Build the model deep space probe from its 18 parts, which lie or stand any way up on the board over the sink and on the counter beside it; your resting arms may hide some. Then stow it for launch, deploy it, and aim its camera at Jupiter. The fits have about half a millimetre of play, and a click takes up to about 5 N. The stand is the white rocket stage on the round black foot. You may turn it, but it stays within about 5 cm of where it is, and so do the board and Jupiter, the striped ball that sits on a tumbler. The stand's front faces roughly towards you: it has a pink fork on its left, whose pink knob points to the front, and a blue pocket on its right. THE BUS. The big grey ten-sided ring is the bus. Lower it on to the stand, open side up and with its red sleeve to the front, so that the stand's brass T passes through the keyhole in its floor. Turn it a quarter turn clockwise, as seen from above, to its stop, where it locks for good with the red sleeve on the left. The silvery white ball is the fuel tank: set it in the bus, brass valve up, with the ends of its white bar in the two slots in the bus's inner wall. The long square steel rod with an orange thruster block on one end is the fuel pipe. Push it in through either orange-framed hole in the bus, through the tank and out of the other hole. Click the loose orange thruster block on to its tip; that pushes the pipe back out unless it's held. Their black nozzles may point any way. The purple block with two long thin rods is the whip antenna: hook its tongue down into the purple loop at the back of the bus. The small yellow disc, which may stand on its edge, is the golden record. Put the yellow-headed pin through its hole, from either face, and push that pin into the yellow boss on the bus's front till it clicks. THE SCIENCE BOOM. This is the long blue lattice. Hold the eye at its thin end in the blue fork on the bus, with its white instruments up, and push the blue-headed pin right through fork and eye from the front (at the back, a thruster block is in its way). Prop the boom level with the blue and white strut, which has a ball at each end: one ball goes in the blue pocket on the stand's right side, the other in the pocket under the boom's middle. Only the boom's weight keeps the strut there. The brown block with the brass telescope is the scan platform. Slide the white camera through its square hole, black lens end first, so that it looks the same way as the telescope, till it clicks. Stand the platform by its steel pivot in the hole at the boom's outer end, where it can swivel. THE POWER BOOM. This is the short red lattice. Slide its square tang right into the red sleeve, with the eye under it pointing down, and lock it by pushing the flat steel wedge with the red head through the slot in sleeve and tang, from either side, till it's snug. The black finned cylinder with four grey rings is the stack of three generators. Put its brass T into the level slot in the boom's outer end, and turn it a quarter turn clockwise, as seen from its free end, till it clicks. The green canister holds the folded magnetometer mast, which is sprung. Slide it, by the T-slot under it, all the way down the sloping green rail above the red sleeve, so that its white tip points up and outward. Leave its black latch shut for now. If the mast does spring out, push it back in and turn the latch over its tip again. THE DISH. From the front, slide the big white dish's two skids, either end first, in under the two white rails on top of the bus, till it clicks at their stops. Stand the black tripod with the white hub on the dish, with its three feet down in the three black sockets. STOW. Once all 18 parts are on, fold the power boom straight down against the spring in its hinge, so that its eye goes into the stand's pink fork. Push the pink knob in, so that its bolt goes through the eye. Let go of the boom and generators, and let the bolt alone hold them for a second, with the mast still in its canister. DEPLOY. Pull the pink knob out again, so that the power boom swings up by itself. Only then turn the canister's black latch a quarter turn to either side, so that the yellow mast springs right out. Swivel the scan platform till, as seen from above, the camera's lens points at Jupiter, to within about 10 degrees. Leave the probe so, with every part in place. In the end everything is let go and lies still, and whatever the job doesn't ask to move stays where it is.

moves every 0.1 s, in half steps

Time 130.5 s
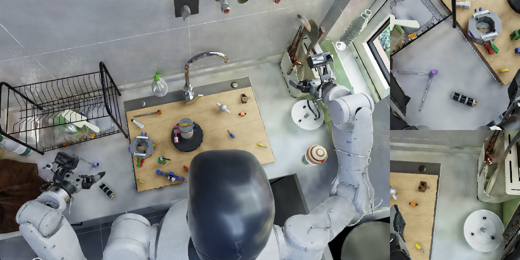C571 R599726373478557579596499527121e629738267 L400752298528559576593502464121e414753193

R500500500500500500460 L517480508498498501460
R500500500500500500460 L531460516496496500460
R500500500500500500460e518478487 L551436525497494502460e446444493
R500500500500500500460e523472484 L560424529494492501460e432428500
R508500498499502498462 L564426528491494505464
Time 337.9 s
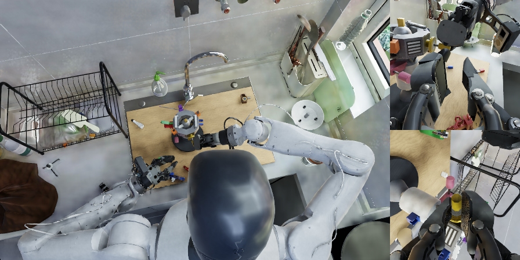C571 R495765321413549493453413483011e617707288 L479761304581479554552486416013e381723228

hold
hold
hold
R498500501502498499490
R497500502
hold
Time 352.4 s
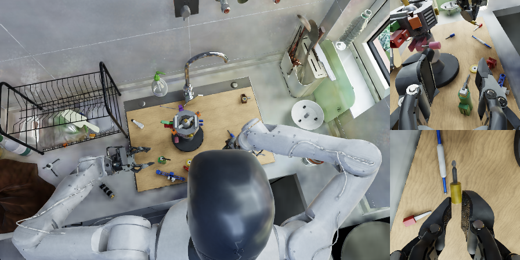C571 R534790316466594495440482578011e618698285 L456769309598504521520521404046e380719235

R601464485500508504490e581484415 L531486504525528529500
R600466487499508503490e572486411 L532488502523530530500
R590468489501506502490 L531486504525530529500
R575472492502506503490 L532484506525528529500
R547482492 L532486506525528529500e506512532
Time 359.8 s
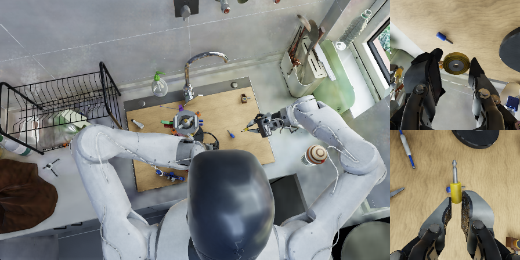C571 R552781342414550488471472591011e618700285 L519783325546582533411541522028e428684298

R481522538493504519490 L578460569523500476490e513538518
R469526522496502512490 L576462566521498477490
R458524505499498506490 L563470553517500482490
R454528498 L552476543514500484490
R470516497 L526488524507500493490
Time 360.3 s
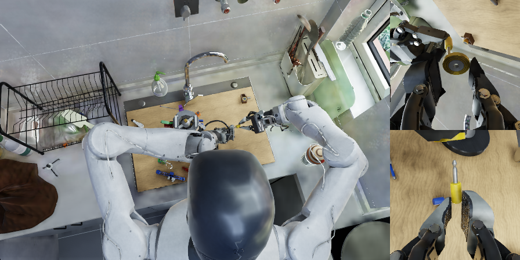C571 R545786346411543488474472592011e612708291 L534775339558568545419550529028e432690301

R488506496 L509496506
hold
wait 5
R493496497501500502490
R486490492
R489488493
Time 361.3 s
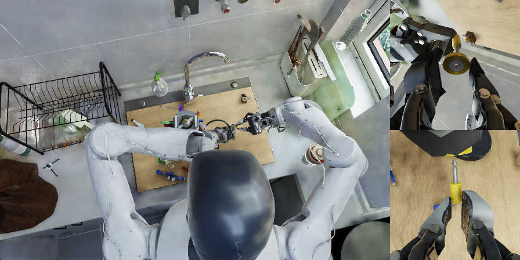C571 R541786344410543487473472592011e612708291 L535775340558567545419550530028e433690301

R492486495
R496490498
R496492498
R493490497
R492488495
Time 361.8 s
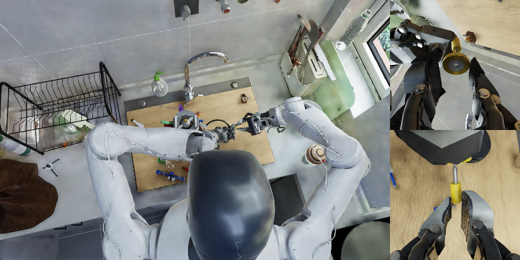C571 R541785344411544488474471592011e613706290 L535775340558567545419550530028e433690301

R492490495
R492490495
R492492495
R491492496
R491492496
R492492495
R492492495
R491492496
R491492496
R492492495
R492492495
R491492496
R491492496
R493494497500498504490
R497496499
R498498501502496503490
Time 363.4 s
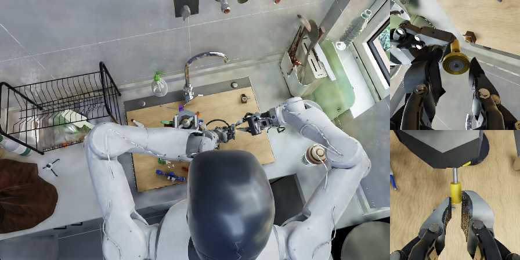C571 R540784344410542488473470592011e613706290 L535775340558567546419550530028e433690301

R503506505
R503504505
hold
hold
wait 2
R499500498503502501490
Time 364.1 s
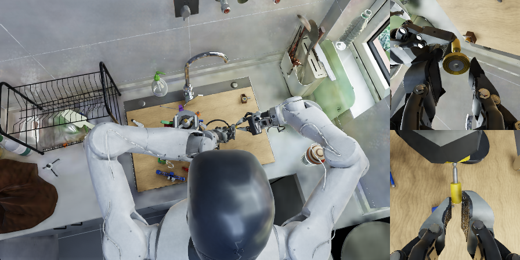C571 R541785344410542487473469591011e613707291 L535775340558567545419550530028e433690301

R498498497505504504490
R498496497
R499496498498500501490
R497496499496496498490
R497496499495494496490
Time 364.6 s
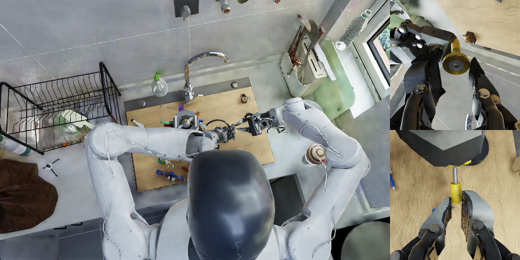C571 R540784344410542487473469591011e613707290 L535775339558567545419550530028e433690301

R500498500495494496490
R500498500495496496490
R497498499502500499490
R496496498507504503490
R498496497
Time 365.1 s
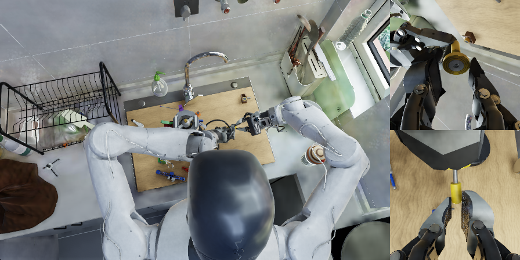C571 R540784344410542487472469591011e613706291 L535775340558567545419550530028e433690301

R498496497
hold
hold
hold
R498496497
R494494494
